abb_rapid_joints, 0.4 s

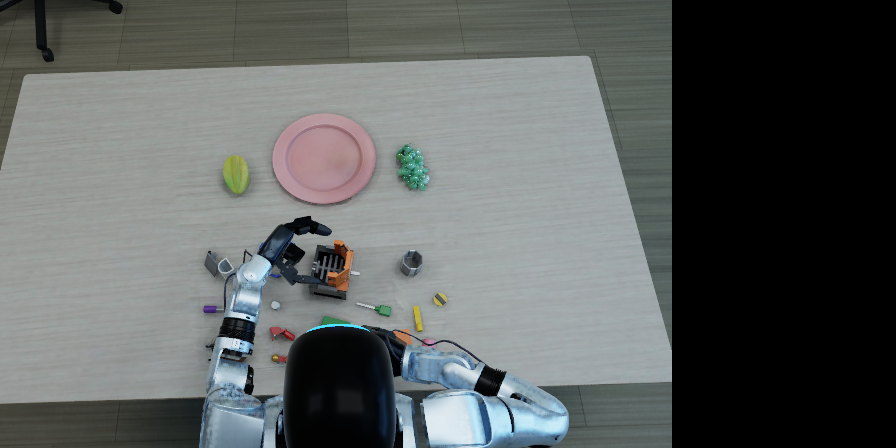R joints -14 -61 45 -36 -86 -17 -4, 130 -57 85, -1 -2 -100, -14 99 -2, 6, tips -50 77 116, -46 88 124, -62 41 42. L joints -37 16 -5 18 3 13 -23, 319 29 134, -22 -94 -25, 97 -22 -1, 89, tips 13 33 133, 15 135 130, 45 43 58. Camera -10 0 1082, 38 0 -92, -4 -100 -1
T_ROB_R: MoveAbsJ [-14.0,-61.3,45.1,-36.4,-86.1,-17.2,-4.2], vmax, fine, tool0;
T_ROB_R: g_MoveTo 5.6;
T_ROB_R: Set_thumb [-50.3,77.2,116.4];
T_ROB_R: Set_index [-46.4,88.2,123.9];
T_ROB_R: Set_middle [-62.2,40.8,41.8];
T_ROB_L: MoveAbsJ [-37.2,16.2,-5.1,17.8,2.7,12.8,-23.4], vmax, fine, tool0;
T_ROB_L: g_MoveTo 88.6;
T_ROB_L: Set_thumb [12.9,32.6,132.7];
T_ROB_L: Set_index [15.3,135.3,130.4];
T_ROB_L: Set_middle [45.4,42.9,58.2];

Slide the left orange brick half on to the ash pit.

T_ROB_R: MoveAbsJ [-14.6,-62.5,43.6,-39.1,-83.1,-17.2,-2.1], vmax, fine, tool0;
T_ROB_R: g_MoveTo 0.0;
T_ROB_L: g_MoveTo 93.8;
T_ROB_L: Set_thumb [12.8,33.2,132.8];
T_ROB_L: Set_index [15.1,134.7,130.5];
